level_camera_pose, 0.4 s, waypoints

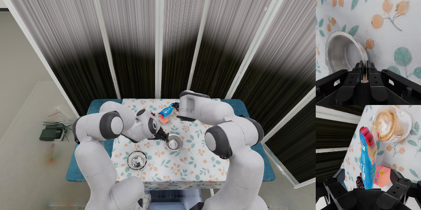R 138 1007 736, -46 69 56, 44 72 -53, 85. L 67 1107 545, 52 84 -17, -80 54 24, 7. Camera 1150, 0 78 62, 100 -1 0
R535752434454569556544572447085 L517777386552584483420554524007

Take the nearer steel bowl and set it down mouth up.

R535754436456570556543571445085 L518779386552584484420554525000
